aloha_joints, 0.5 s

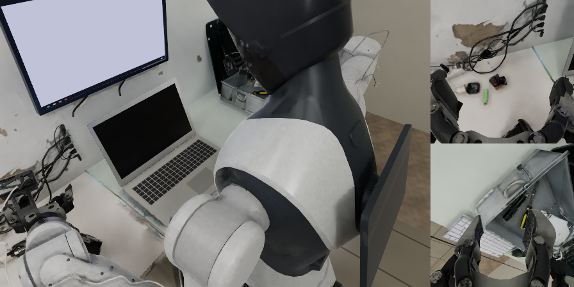R joints 61 -6 -46 -98 -16 -38 74, 427 -506 183, 34 -9 -94, 74 -59 32, 57. L joints 83 -84 -122 -127 52 -31 -64, 459 346 221, 93 -24 -28, -26 -97 -2, 120. Camera -137 415 786, 46 -58 -67, -78 -62 0
[1.448, -1.460, -2.129, -2.224, 0.901, -0.547, -1.115, 1.00, 1.061, -0.112, -0.809, -1.702, -0.272, -0.659, 1.293, 0.48]

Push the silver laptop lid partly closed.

[1.448, -1.460, -2.129, -2.224, 0.901, -0.547, -1.115, 1.00, 1.053, -0.194, -0.802, -1.841, -0.206, -0.544, 1.314, 0.48]
